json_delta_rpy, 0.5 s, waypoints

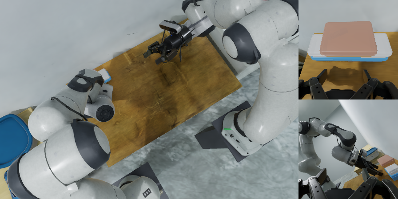R 457 -61 223, -16 98 11, 80 19 -57, 87. L 514 228 18, 55 2 -84, 1 -100 -2, 88. Camera 125 140 1103, 20 -12 -97, -51 -86 0

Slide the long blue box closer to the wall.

{"right": {"position": {"x": 0.6, "y": 0.4, "z": 0.6}, "rotation": {"roll": -0.1, "pitch": 0.0, "yaw": 0.0}, "grip": 1.00}, "left": {"position": {"x": -2.5, "y": -6.4, "z": -8.8}, "rotation": {"roll": -1.0, "pitch": 1.4, "yaw": -0.8}}}
